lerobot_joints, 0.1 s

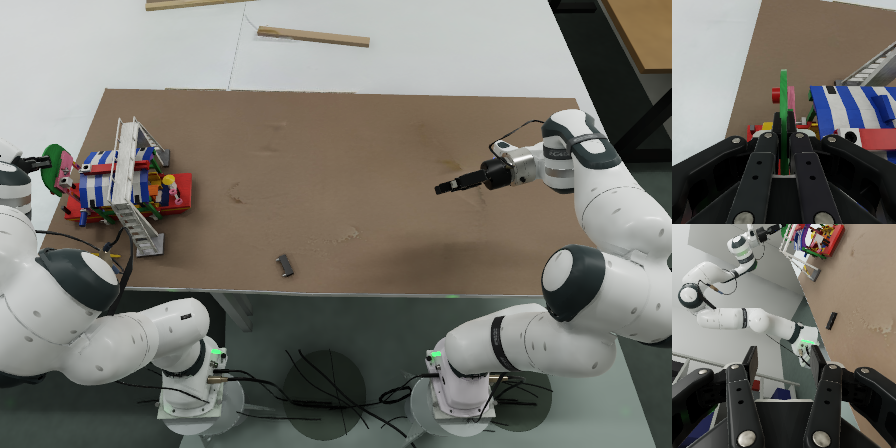R joints 17 -14 -39 -137 54 75 -65, 350 -281 279, -23 96 -18, 43 -7 -90, 52. L joints 19 -19 24 -137 -43 146 69, 442 748 247, 71 2 -70, 11 -99 8, 7. Camera -189 -7 1126, 46 -1 -89, 0 -100 2
{"right_j1.pos": 16.6, "right_j2.pos": -14.2, "right_j3.pos": -39.4, "right_j4.pos": -137.1, "right_j5.pos": 54.3, "right_j6.pos": 74.5, "right_j7.pos": -65.2, "right_grip.pos": 59, "left_j1.pos": 19.2, "left_j2.pos": -19.2, "left_j3.pos": 23.7, "left_j4.pos": -137.2, "left_j5.pos": -42.7, "left_j6.pos": 146.1, "left_j7.pos": 68.6, "left_grip.pos": 8}

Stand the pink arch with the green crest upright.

{"right_j1.pos": 16.6, "right_j2.pos": -14.2, "right_j3.pos": -39.4, "right_j4.pos": -137.1, "right_j5.pos": 54.3, "right_j6.pos": 74.5, "right_j7.pos": -65.2, "right_grip.pos": 59, "left_j1.pos": 19.6, "left_j2.pos": -21.5, "left_j3.pos": 21.0, "left_j4.pos": -139.8, "left_j5.pos": -40.8, "left_j6.pos": 149.3, "left_j7.pos": 65.5, "left_grip.pos": 1}
